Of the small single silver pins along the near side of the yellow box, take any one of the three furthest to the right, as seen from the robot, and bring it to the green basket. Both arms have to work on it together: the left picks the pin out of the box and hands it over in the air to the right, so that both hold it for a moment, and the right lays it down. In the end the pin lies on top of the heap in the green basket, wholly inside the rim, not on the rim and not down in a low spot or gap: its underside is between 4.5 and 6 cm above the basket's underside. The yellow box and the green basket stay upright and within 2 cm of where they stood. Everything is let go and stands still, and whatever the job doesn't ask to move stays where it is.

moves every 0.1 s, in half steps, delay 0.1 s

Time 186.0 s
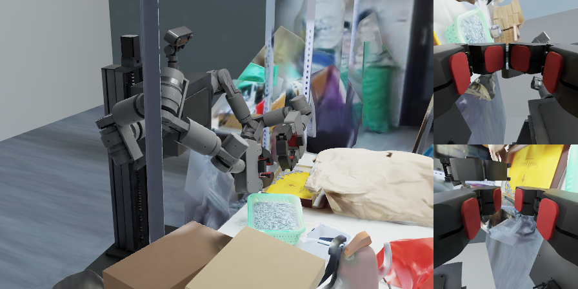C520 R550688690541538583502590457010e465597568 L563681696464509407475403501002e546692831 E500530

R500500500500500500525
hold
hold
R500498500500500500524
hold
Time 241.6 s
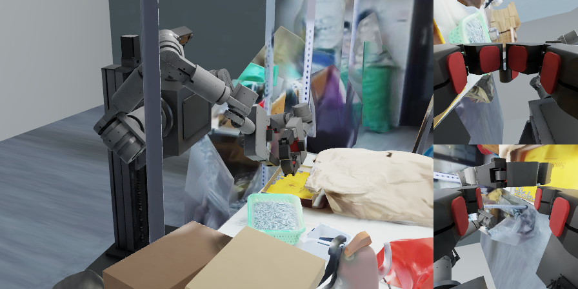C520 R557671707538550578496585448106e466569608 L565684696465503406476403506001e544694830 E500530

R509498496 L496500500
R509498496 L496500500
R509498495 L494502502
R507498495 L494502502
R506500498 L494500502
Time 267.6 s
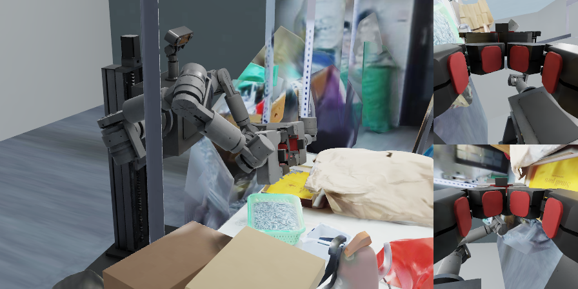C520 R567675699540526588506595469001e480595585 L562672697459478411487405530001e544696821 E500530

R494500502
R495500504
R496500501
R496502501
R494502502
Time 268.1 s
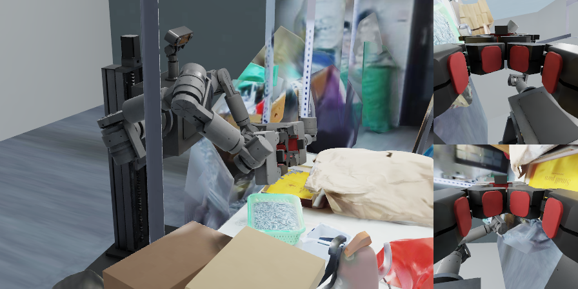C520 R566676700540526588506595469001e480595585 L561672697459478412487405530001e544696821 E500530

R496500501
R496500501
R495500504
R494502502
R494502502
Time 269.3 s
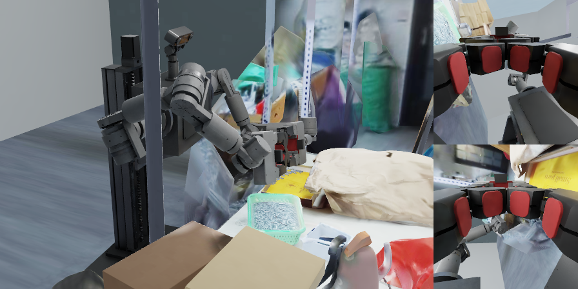C520 R565676700541526588507595469001e480594585 L561672697459478412487405530001e544696821 E500530

R509496496
R507498497
R507498497
R505500502
R503502507
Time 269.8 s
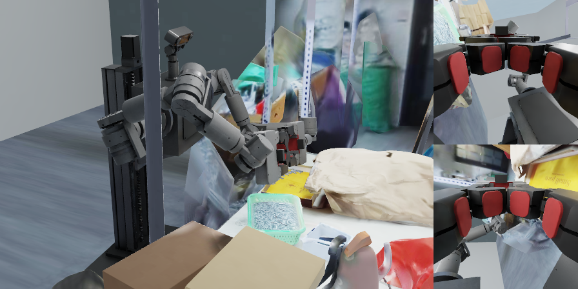C520 R566675700540526588507595469001e480594585 L562671697459478411487405530001e544696821 E500530

R502502506
R500500504
R497500503
R495502504
R495502504
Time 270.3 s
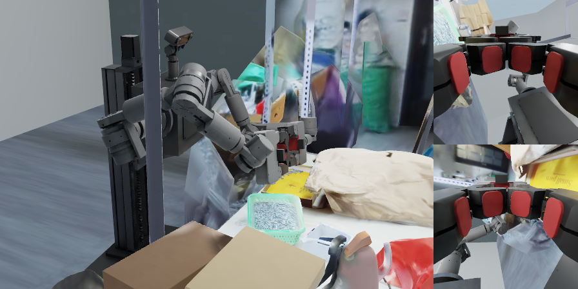C520 R566675700540526588507595469001e481595586 L562672697459478411487405530001e544696821 E500530

R495500504
R494500502
R496500501
R496500501
R494502502
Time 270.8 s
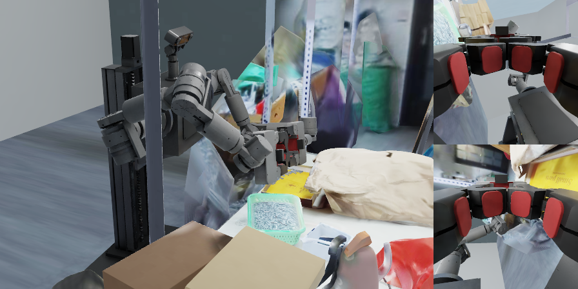C520 R566676701541526588506595469001e480594585 L561672697459478412487405530001e544696821 E500530

R495502504
R495500504
R494500502
R494500502
hold
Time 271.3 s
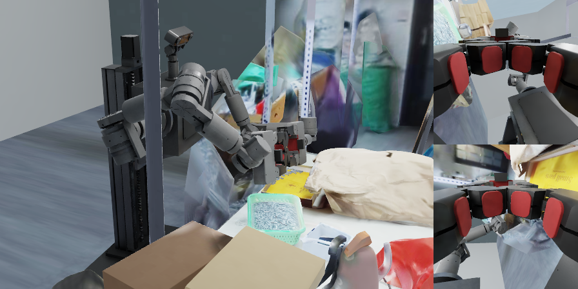C520 R564676701540526588506595469001e480594585 L561672697459478412487405530001e544696821 E500530

hold
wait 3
R497498493
R493496483
R489494476
R491494476
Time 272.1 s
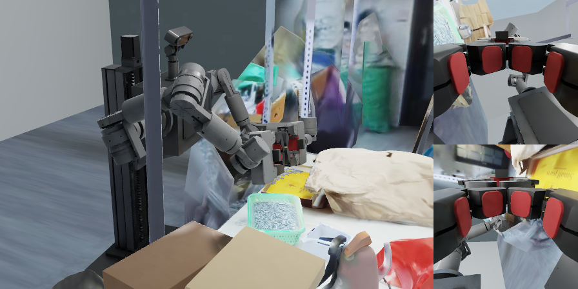C520 R562675699540526588507595469001e479594584 L562672697459478411487405530001e544696821 E500530

R491494478
R493496483
R493496483
R493496483
R494496485
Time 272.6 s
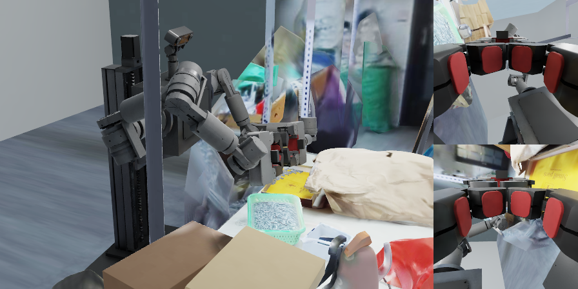C520 R560674695540526588507595469001e476592582 L562672697459478411487405530001e544696821 E500530

R495496487
R495496487
R495498487
R496498489
R496498491
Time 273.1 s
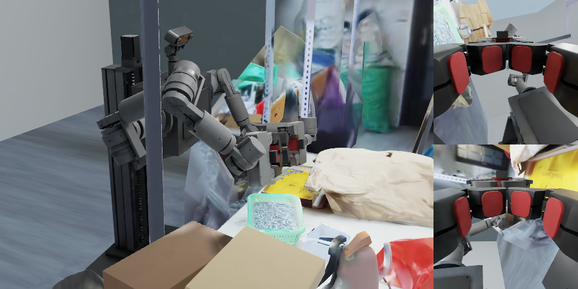C520 R559673692540526588507595469001e474591580 L562672697459478411487405530001e544696821 E500530

R497496493
R498498494
R500498494
R499498492
R497498493
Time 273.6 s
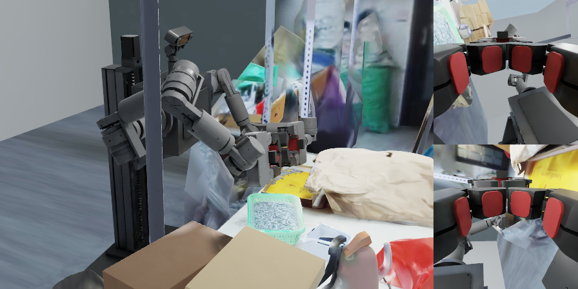C520 R558673690540526588507595469001e473591580 L562672697459478411487405530001e544696821 E500530

R498500494
R500500496
R499500496
R498498494
R500498494
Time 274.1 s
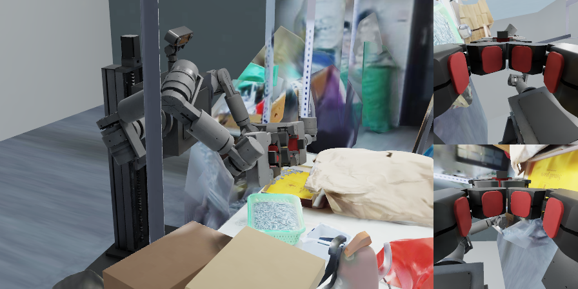C520 R558673689540526588507595469001e472591579 L562672697459478411487405530001e544696821 E500530

R498498494
R498500494
R500500494
R499500496
R499498496
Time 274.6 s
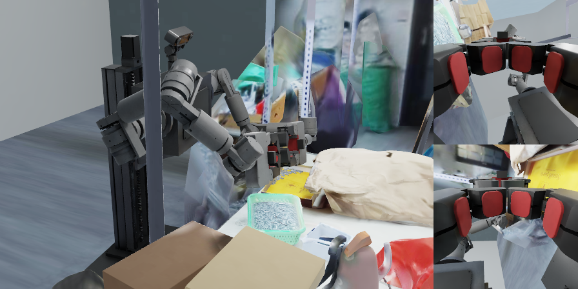C520 R557672688540526588507595469001e472590579 L562672697459478411487405530001e544696821 E500530

R500498494
hold
hold
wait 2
R499504496491492493507
R495506493480484486500
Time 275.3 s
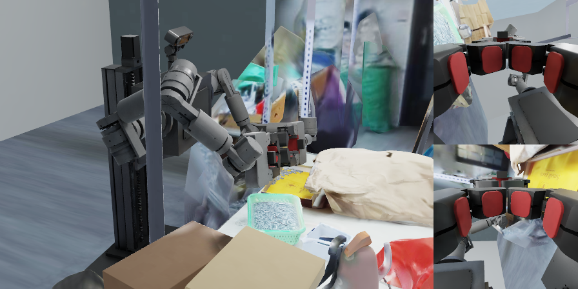C520 R556672687538527588509594468001e472589580 L562672697459478411487405530001e544696821 E500530

R493508492476480482500
R492506495476478482500
R493508494476478482500
R493508494476480483500
R491508493476480483500
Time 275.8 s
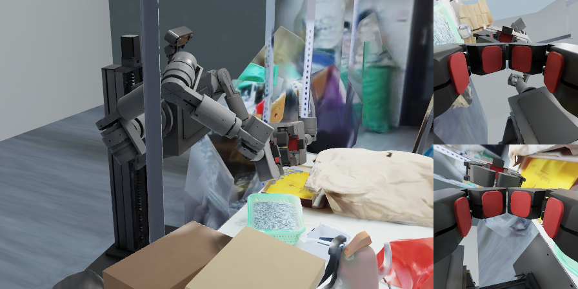C520 R555674685528541587531582452001e473583588 L562672697459478411487405530001e544696821 E500530

R493508492476478482500
R493510492476478482500
R493510492476480482500
R493508492476480482500
R493508492474478482500
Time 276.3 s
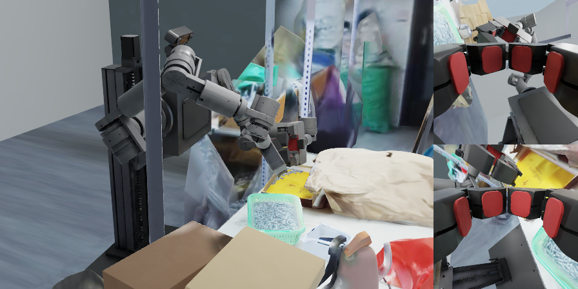C520 R553676683520555581552564444001e474578597 L562672697459478411487405530001e544696821 E500530

R493508492474478482500
R493508492476480483500
R495508491476480483500
R495508491476480483500
R497504497485488489500
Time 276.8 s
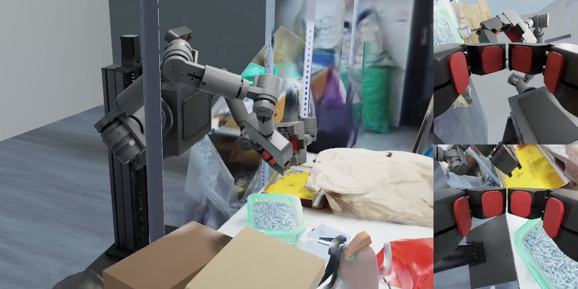C520 R552678681515569570571542444001e473574606 L562672697459478411487405530001e544696821 E500530

R497504497487488490500e492492507
R496504495485486489500e490492508
R496504495485486489500
R498504494485488489500
R496506495486488491500
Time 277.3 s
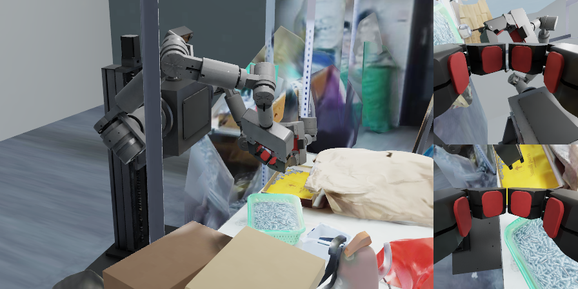C520 R551679679514576563581528448001e470571610 L562672697459478411487405530001e544696821 E500530

R499502496487490490500
R497504497490490491500e490492502
R499502496491492493500e490496497
R499502496491492493500
R498502494491492493500
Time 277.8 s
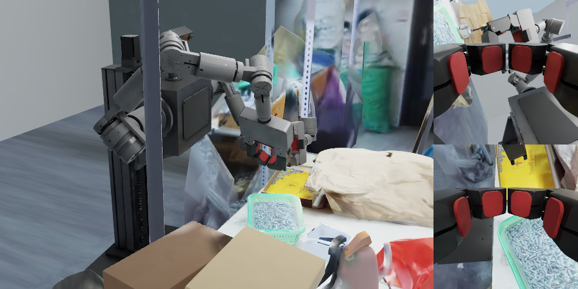C520 R550680678515581557586517453001e468569613 L562672697459478411487405530001e544696821 E500530

R498504494491492493500
R499504496491492493500
R499502498494494496500
R499502498494494496500e493498494
R497504497491494493500e491496493
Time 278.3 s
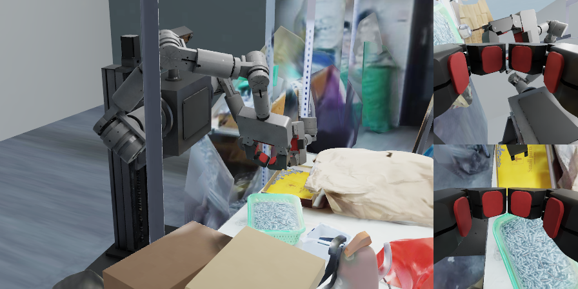C520 R549681678515584552590509458001e466567616 L562672697459478411487405530001e544696821 E500530

R499502496491494493500
R499500496491492493500
R497502497491492493500
R499502498492494495500
hold
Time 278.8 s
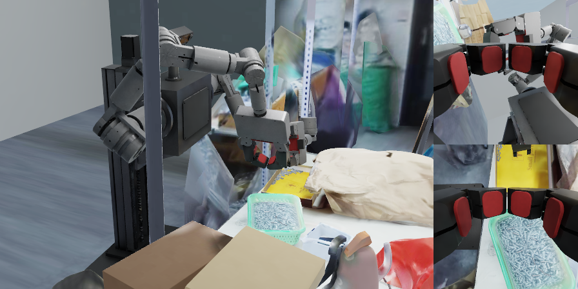C520 R549682677518587546593501463001e464566617 L562672697459478411487405530001e544696821 E500530

Re503504486
Re502504482
hold
hold
hold
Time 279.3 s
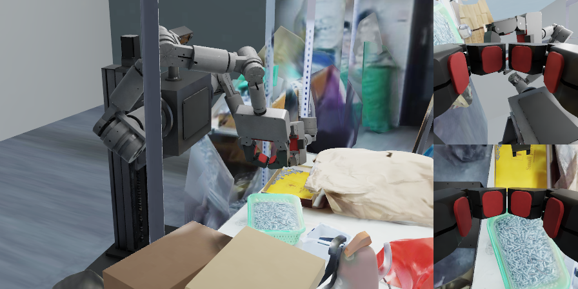C520 R549681677518587545593500463001e463566616 L562672697459478411487405530001e544696821 E500530

hold
hold
hold
hold
hold
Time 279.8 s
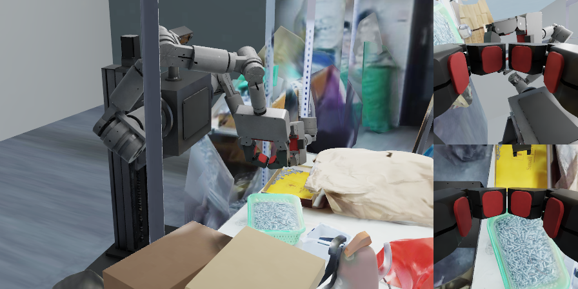C520 R549681677518587545593499463001e464566616 L562672697459478411487405530001e544696821 E500530

L500506500497498486500
L500510500493496471500
L499512498493496464500
L502514499495498465500
L502516499495498465500
L500516500493496464500
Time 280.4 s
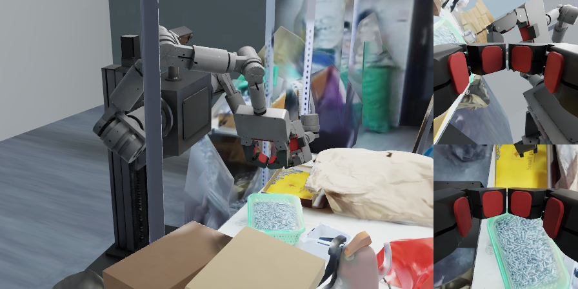C520 R549681677518587545593500463001e464566616 L562674697456485412459415535001e546694819 E500530

L499520498493496464500
L500520500495496465500
L502522499495496465500
L500522500493496464500
L500522500494496464500
